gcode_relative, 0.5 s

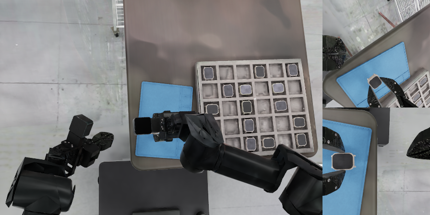R 321 76 -100, -1 21 -98, 100 6 1, 38. L 294 228 -84, 28 -52 -81, -56 -77 30, 0. Camera 281 190 843, 12 -15 -98, -2 -99 14

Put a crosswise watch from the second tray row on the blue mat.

T1 G91 G1 X0.6 Y1.5 Z-8.6 A0.1 B0.0 C0.0 S27.8
